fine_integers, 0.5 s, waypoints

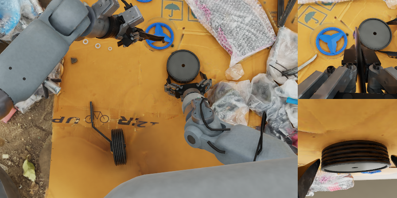R 471 -122 17, 76 1 -65, -1 100 -1, 101. L 550 -9 167, 11 -63 -77, -95 -31 11, 7. Camera 98 38 1170, 25 -3 -97, -12 -99 0
47137,-12170,1705,-196,22765,-15,10140,54991,-861,16694,21125,-14746,6556,651

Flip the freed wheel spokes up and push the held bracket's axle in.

48352,-12233,1739,-158,22675,-76,10140,54996,-865,16703,21151,-14592,6489,0
